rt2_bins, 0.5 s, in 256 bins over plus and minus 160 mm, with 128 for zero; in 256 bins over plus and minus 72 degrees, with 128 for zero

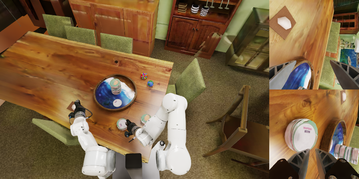R 329 80 86, 58 50 -64, 49 41 77, 11. L 464 451 197, 85 31 -43, 40 15 90, 68. Camera -117 -8 1259, 56 1 -83, -1 -100 -2

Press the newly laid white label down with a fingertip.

0 137 150 98 118 138 121 255 128 128 128 128 128 128 37
